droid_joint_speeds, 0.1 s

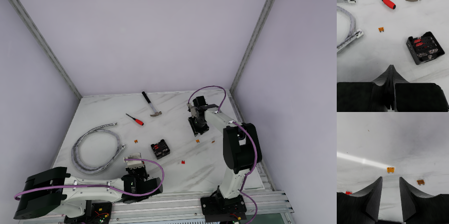R joints 9 104 74 -43 -2 -6, 357 -244 63, 27 7 -96, 27 -96 0, 34. L joints -81 89 41 -25 -72 -77, 193 74 93, 95 7 -29, 10 -99 7, 0. Camera -91 -61 842, 62 -2 -78, -5 -100 -1

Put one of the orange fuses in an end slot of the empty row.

[0.04, 0.99, 1.32, -1.19, 0.05, 0.05, 0.59, 0.00, 0.00, 0.00, 0.00, 0.00, 0.00, 1.00]
